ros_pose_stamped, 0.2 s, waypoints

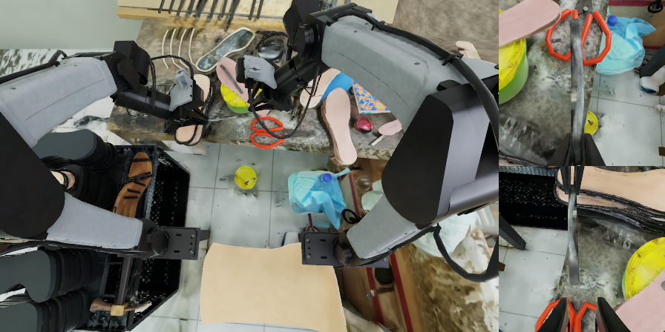R 335 -2 148, -9 69 -72, 99 13 0, 19. L 311 128 113, 6 -72 -69, -99 -12 5, 8. Camera 51 -19 586, 28 4 -96, 3 -100 -4
right_pose: {position: {x: 0.3351, y: -0.0021, z: 0.1475}, orientation: {x: -0.614, y: -0.696, z: -0.246, w: 0.280}}
right_gripper: {position: 0.0193}
left_pose: {position: {x: 0.3114, y: 0.1280, z: 0.1132}, orientation: {x: 0.696, y: -0.600, z: 0.280, w: 0.278}}
left_gripper: {position: 0.0078}

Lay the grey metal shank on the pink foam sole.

right_pose: {position: {x: 0.3322, y: -0.0020, z: 0.1485}, orientation: {x: -0.614, y: -0.693, z: -0.244, w: 0.289}}
right_gripper: {position: 0.0190}
left_pose: {position: {x: 0.3161, y: 0.1272, z: 0.1208}, orientation: {x: 0.687, y: -0.603, z: 0.299, w: 0.273}}
left_gripper: {position: 0.0039}
